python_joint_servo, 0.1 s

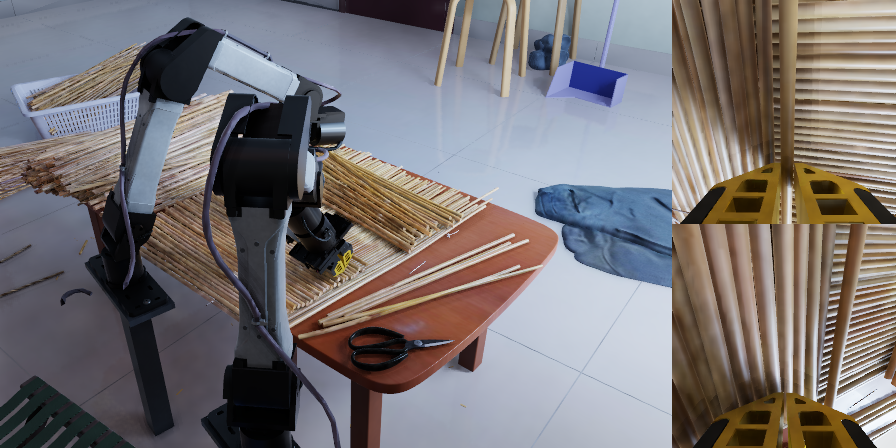R joints 46 102 57 -21 21 -53, 303 7 28, 51 3 -86, 86 9 51, 0. L joints -4 115 82 -68 2 -100, 325 206 31, -19 -2 -98, 98 11 -19, 6. Camera -242 -688 671, 52 67 -53, 79 -61 0
right.servo_j([0.811, 1.781, 0.987, -0.374, 0.363, -0.932])
right.gripper.move(0.000)
left.servo_j([-0.063, 2.012, 1.428, -1.180, 0.036, -1.737])
left.gripper.move(0.006)

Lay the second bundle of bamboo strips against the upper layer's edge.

right.servo_j([0.818, 1.797, 0.978, -0.379, 0.329, -0.929])
left.servo_j([-0.063, 2.012, 1.427, -1.180, 0.038, -1.736])
left.gripper.move(0.018)
